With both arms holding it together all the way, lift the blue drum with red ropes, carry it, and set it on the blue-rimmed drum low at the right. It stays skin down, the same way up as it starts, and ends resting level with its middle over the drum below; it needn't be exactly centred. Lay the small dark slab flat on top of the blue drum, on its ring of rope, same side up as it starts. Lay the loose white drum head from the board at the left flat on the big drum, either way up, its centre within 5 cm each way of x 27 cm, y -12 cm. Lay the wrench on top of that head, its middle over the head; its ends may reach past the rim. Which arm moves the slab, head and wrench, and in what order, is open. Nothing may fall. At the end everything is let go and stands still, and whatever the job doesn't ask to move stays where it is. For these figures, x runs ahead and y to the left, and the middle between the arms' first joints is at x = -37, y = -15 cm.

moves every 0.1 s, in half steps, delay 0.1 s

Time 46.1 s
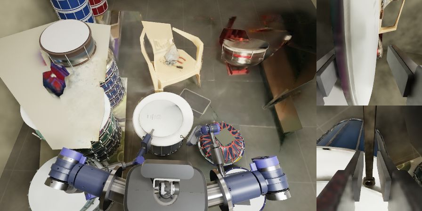C561 R554872376479597512449500414015e598810285 L484880398539530587507405529046e388809294

R486498511 L503520505477500508500
R472498523 L505516504482500505500e508502495
R449498542 L498508489489500502500e502502485
R431498556 L489502476
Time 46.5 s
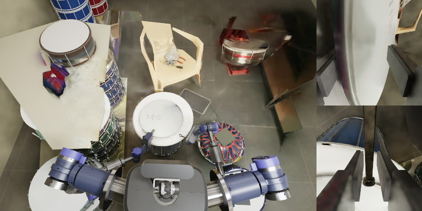C561 R552872378479597512448500414015e596809287 L484885398537545581513411543046e388810293

R417494567 L487502468
R410494571 L488500470
R408492575 L485500465
R408492575e458458591 L481500460
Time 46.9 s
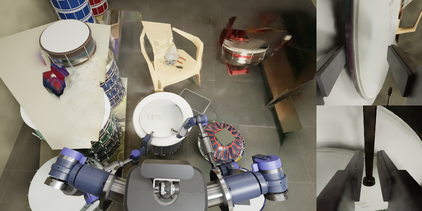C561 R533873393479597512448499415015e585804304 L482884392537545581512411544046e385809287

R415492568e465456586 L475484442
R425492564 L469464432e462488422
R443494548 L473462443e468486428
R458494534 L479464459
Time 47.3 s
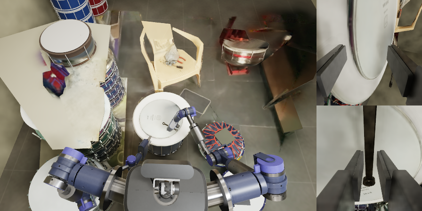C561 R517872406479597512448499414015e577795320 L477879380538545581513411544046e379808276

R477498517 L489480479
R493496507 L494496494
hold
hold
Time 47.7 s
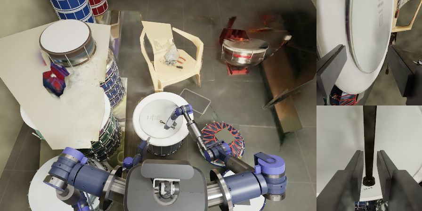C561 R513872409479597512449500414015e574791324 L476874377538545581512411544046e376806271

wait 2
R501522502
R501546502
R500548500
R499544503
R501534502
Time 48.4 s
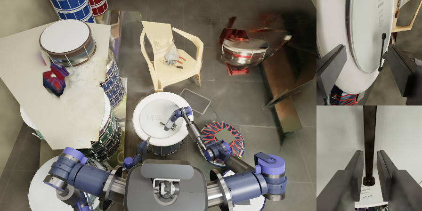C561 R512880409479597512449500414015e574791325 L476874377538545581512411544046e376806271

R501522502
R498510501502500499519
R498502501502500499519
R500500500500500500510e509500506
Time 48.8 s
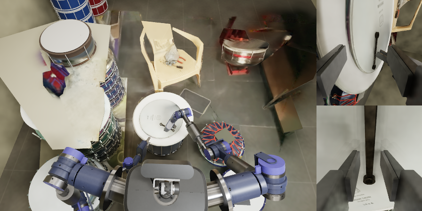C561 R513884409479597512448500414028e574790326 L476874377538545581512411544046e376806271

Re510500508
R502500503
hold
R503490498
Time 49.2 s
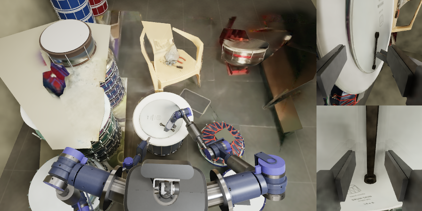C561 R513884410479597513448500414033e575790327 L476874377538545581512411544046e376806271

R505480497
R505466497
R507458493
R512444492
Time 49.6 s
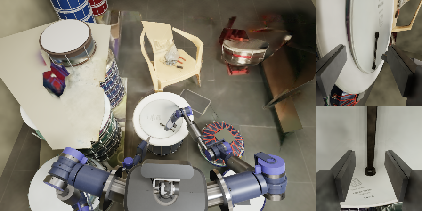C561 R513879409479597513448500414033e575791325 L476874377538545581512411544046e376806271

R514432489
R512444490
R509460492e519506504
R504480495e517504508
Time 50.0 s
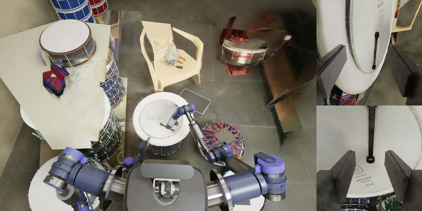C561 R516866408479597513448500414033e577794322 L476874377538545581512411544046e376806271

R502496499
hold
hold
hold
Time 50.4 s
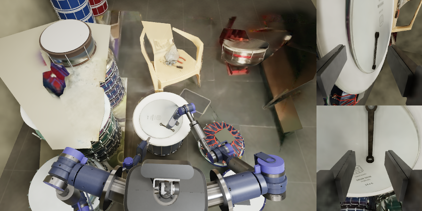C561 R517865407479597513448500414033e579794323 L476874377538545581512411544046e376806271

hold
hold
hold
hold
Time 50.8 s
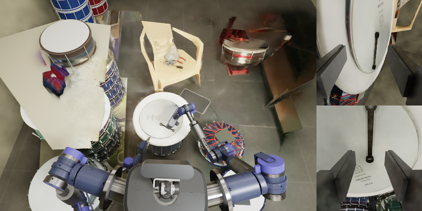C561 R517865407479597513448500414033e579794323 L476874377538545581512411544046e376806271

hold
hold
hold
hold
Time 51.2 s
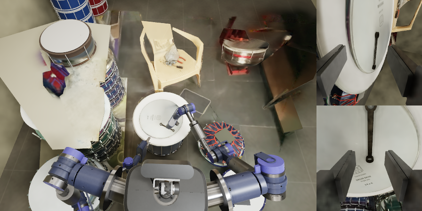C561 R517865407479597513448500414033e579794323 L476874377538545581512411544046e376806271

hold
hold
hold
hold
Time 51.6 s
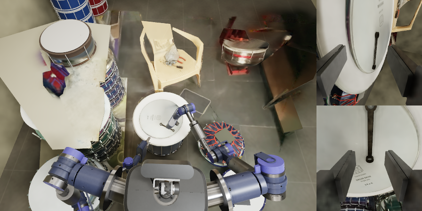C561 R517865407479597513448500414033e579794323 L476874377538545581512411544046e376806271

done
